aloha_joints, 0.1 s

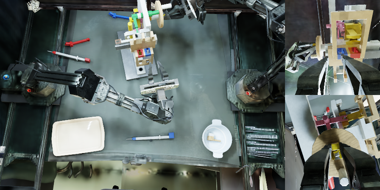R joints -55 6 14 -115 -66 -85, 236 -68 225, -29 81 -52, -95 -19 24, 13. L joints -16 59 -42 79 118 69, 54 -34 167, 97 23 0, -23 97 0, 22. Camera -303 -5 972, 27 2 -96, 4 -100 -1
[-0.271, 1.029, -0.728, 1.387, 2.058, 1.208, 0.35, -0.959, 0.111, 0.242, -2.007, -1.151, -1.491, 0.21]

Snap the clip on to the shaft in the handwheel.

[-0.271, 1.029, -0.729, 1.387, 2.058, 1.208, 0.34, -0.961, 0.112, 0.248, -2.001, -1.149, -1.503, 0.00]
